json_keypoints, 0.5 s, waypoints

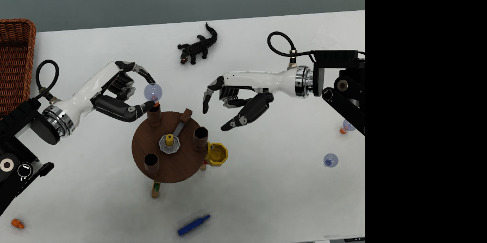R 380 -74 236, -61 78 -13, 79 61 -4, 39, tips -66 114 169, -74 176 184, -68 118 134, -87 121 123, -107 124 112. L 420 37 288, -9 -99 -13, 99 -8 -7, 32, tips 29 111 189, 31 180 200, 38 127 148, 59 132 142, 80 136 135. Camera 102 10 931, 37 -3 -93, -9 -100 0
{"right": {"points": [453.3, -168.5, 251.4, 357.0, -92.3, 237.4, 404.0, -56.3, 235.2], "thumb": [-66.3, 114.3, 168.7], "index": [-73.7, 176.0, 184.0], "middle": [-67.8, 117.6, 134.5], "ring": [-87.4, 120.5, 123.1], "little": [-107.0, 123.7, 112.3]}, "left": {"points": [430.1, 155.9, 304.6, 445.6, 35.4, 286.8, 393.7, 39.5, 290.2], "thumb": [28.9, 110.9, 189.2], "index": [31.1, 180.1, 199.8], "middle": [37.7, 126.9, 148.3], "ring": [59.1, 131.7, 141.6], "little": [80.5, 135.5, 135.3]}}

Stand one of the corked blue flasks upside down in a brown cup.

{"right": {"points": [453.1, -168.2, 251.6, 355.2, -93.2, 237.5, 405.6, -54.7, 235.2], "thumb": [-66.2, 115.3, 168.2], "index": [-73.8, 174.7, 184.2]}, "left": {"points": [431.5, 158.7, 297.6, 432.6, 39.8, 279.1, 412.7, 41.0, 280.6], "thumb": [28.9, 111.1, 189.2], "index": [31.1, 180.7, 199.8], "middle": [37.6, 126.9, 148.2], "little": [80.4, 135.5, 135.2]}}
